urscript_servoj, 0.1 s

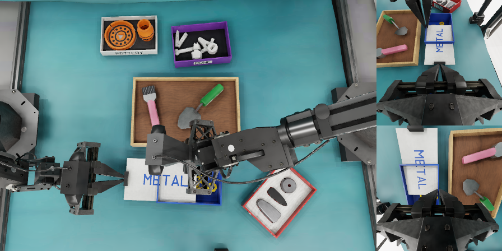R joints 11 21 13 -5 40 20, -82 -8 47, 0 27 -96, 100 -7 -2, 3. L joints -38 3 65 -51 -34 22, -124 160 42, -4 -77 -64, -100 5 0, 1. Camera -128 -3 673, 20 0 -98, -2 -100 0
servoj([0.1905, 0.3747, 0.2350, -0.0946, 0.6919, 0.3457]) # right
rq_move(244) # right
servoj([-0.6646, 0.0547, 1.1343, -0.8971, -0.5907, 0.3849]) # left
rq_move(250) # left

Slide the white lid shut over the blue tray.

rq_move(255) # right
servoj([-0.5904, 0.1064, 1.0528, -0.8368, -0.5489, 0.3918]) # left
rq_move(247) # left
